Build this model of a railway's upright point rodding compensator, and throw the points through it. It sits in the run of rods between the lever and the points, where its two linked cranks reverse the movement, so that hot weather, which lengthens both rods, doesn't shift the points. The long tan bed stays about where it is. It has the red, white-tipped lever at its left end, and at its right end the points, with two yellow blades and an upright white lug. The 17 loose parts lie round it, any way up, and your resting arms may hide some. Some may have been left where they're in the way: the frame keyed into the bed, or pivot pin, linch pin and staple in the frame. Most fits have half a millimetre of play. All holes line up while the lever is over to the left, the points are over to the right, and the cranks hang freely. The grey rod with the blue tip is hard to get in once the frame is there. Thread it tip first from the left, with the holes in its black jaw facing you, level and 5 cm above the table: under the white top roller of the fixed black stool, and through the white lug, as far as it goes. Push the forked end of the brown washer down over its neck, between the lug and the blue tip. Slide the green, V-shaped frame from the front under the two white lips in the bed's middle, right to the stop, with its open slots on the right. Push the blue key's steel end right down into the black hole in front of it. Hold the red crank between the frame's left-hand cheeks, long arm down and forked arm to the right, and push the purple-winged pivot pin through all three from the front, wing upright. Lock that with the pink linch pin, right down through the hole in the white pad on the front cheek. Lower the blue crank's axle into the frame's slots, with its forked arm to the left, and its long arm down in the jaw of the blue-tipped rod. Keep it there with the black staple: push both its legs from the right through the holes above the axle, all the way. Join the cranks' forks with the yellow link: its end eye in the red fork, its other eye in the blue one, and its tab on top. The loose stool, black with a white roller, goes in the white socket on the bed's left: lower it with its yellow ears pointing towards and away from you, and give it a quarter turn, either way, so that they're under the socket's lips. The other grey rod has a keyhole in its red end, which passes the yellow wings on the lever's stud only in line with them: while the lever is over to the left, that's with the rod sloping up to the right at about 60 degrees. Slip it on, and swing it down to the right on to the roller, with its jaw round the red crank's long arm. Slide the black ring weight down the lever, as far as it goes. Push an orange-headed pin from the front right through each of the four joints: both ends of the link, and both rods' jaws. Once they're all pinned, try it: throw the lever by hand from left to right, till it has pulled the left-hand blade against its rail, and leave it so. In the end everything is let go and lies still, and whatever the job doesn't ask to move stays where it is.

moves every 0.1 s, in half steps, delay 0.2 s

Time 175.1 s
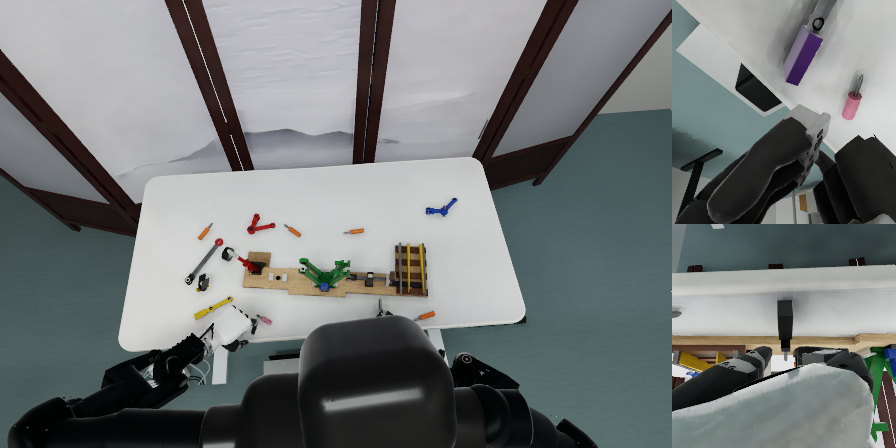C562 R530775318492573568400496493021e608721244 L442774309541589480558491581019e378687252

L498504505515530518500
L498506507517530517500
L501508508514526516500
L507506506509522514500
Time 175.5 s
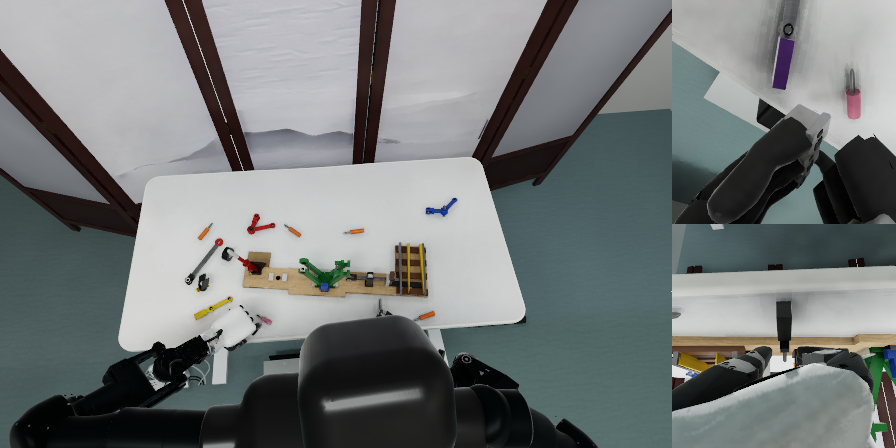C562 R530774318492572569400496493021e608721244 L441776309526595483573492567019e378687253

L509506507509520514500
L507504506507512506500
L505500502e500494513
Le500492511
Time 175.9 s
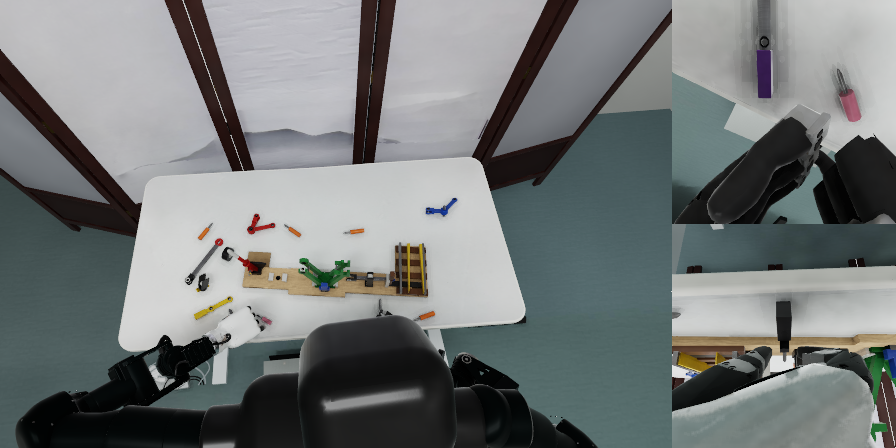C562 R530774318492572569400496493021e608721244 L441777310514598487584495555019e378689254

L496494512
L496498506
L496498506
hold
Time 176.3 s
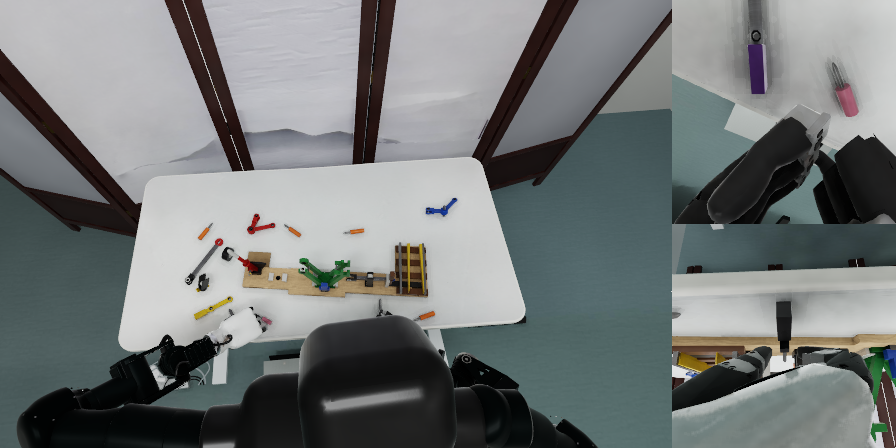C562 R530774318492572569400496493021e608721243 L442778310515598487584494554020e378689256

hold
L486506503
L472510506500502500500
L466514506
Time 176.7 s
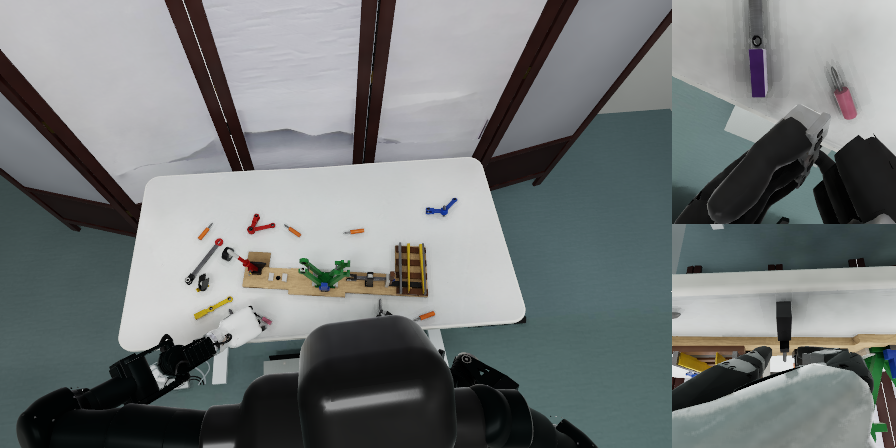C562 R530774318492572569400496493021e608721243 L441778310514598488584494554020e378689256

L468514505499502503500
L479510501
L489508506
L491508512
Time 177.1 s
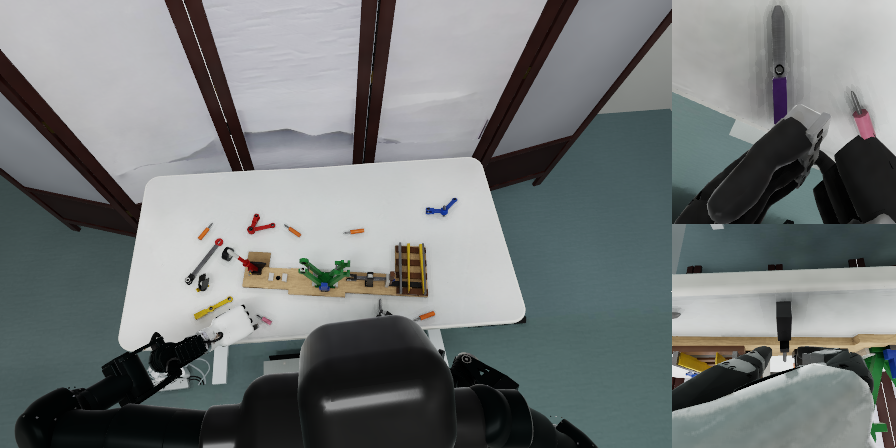C562 R530774318492572569400496493021e608721243 L435780312513598487585495552020e378688256

L495506515
L497506514e502500516
L498504513e502498518
L499498520
